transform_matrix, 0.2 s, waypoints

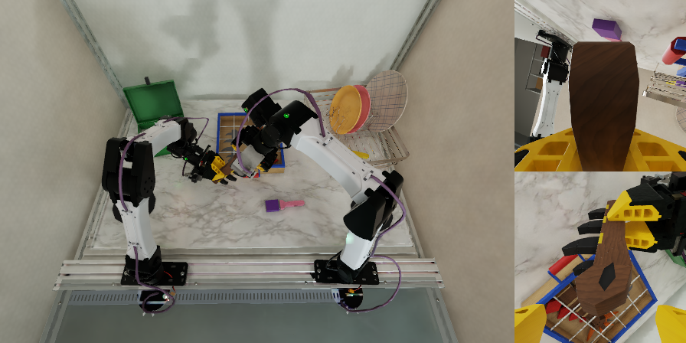R 290 9 250, 18 42 -89, 46 76 45, 73. L 302 99 133, -34 -84 -43, 93 -24 -27, 21. Camera -116 -2 854, 51 -2 -86, -1 -100 2
right matrix: -0.868 0.461 0.183 0.290 0.494 0.764 0.416 0.009 0.052 0.451 -0.891 0.250; gripper: 0.073
left matrix: -0.123 0.933 -0.337 0.302 0.487 -0.239 -0.840 0.099 -0.864 -0.268 -0.426 0.133; gripper: 0.021

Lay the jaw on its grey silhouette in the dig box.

right matrix: -0.856 0.449 0.258 0.303 0.517 0.761 0.392 0.019 -0.020 0.469 -0.883 0.228
left matrix: -0.491 0.799 -0.346 0.284 0.447 -0.110 -0.888 0.083 -0.748 -0.591 -0.303 0.139; gripper: 0.000
